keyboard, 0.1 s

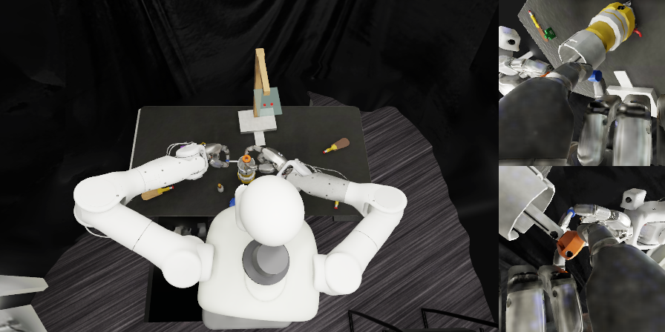R -3 1031 408, -91 40 -3, 2 -4 -100, 31, tips -42 -81 200, -39 -121 200, -17 -80 100, 3 -81 93, 21 -87 83. L -80 1050 409, 53 83 -18, -10 27 96, 10, tips -30 94 193, -31 112 195, -13 80 100, 8 81 93, 26 87 83. Camera 1275, 1 94 35, 100 -1 0

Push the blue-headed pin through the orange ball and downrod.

R> f1 x31 L> x10
